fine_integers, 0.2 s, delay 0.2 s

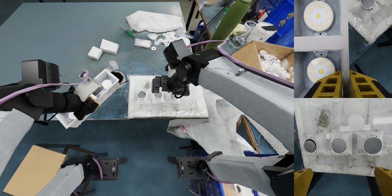R 308 -88 125, 26 16 -95, -1 -99 -17, 94. L 239 212 150, 38 -27 -88, -66 -75 -5, 8. Camera 58 4 556, 44 -1 -90, -1 -100 0
30813,-8763,12543,-29498,415,-3837,9358,23881,21231,15003,27408,-10559,7036,848

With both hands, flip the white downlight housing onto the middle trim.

30369,-8687,12569,-28587,673,-3599,9438,24446,20080,18597,27182,-10383,7221,0
